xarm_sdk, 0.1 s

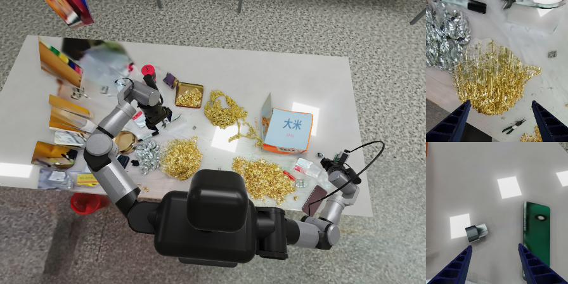R 362 -683 73, 65 -26 -72, -37 -93 0, 59. L 435 274 242, -5 -5 -100, 71 -70 0, 75. Camera 58 -12 1209, 30 2 -95, 8 -100 1
right.set_servo_cartesian([362.3, -682.9, 73.4, 179.8, -44.1, -21.4])
right.set_gripper_position(485)
left.set_servo_cartesian([435.3, 273.9, 242.2, -180.0, 4.1, 45.4])
left.set_gripper_position(614)

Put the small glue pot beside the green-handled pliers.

right.set_servo_cartesian([375.2, -672.3, 71.6, 180.0, -42.5, -19.1])
right.set_gripper_position(492)
left.set_servo_cartesian([435.1, 274.1, 242.0, -180.0, 4.1, 45.4])
left.set_gripper_position(616)
